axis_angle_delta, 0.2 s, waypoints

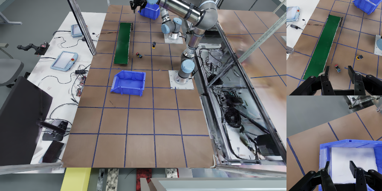R 422 -1016 183, -37 -21 -90, -85 46 25, 53. L 488 27 504, 14 -42 -90, -95 -31 0, 50. Camera 446 1133 1019, -3 -48 -88, -100 -1 4

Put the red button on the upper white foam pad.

right position: -0.1 -0.1 1.5; rotation: -0.53 -0.84 0.05 0.4; gripper: 5.4
left position: 0.0 0.0 0.0; rotation: -0.43 -0.03 -0.90 0.1; gripper: 5.1
